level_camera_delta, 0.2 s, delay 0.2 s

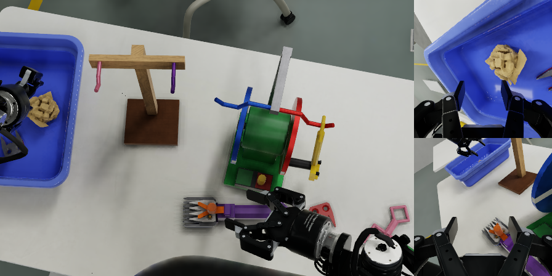R 57 870 196, -83 38 41, 54 38 75, 75. L -366 925 450, 1 83 56, -47 50 -73, 57. Camera 1034, 0 93 36, 100 0 0

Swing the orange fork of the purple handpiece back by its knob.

R507503490500500500501 L582471471489492484501
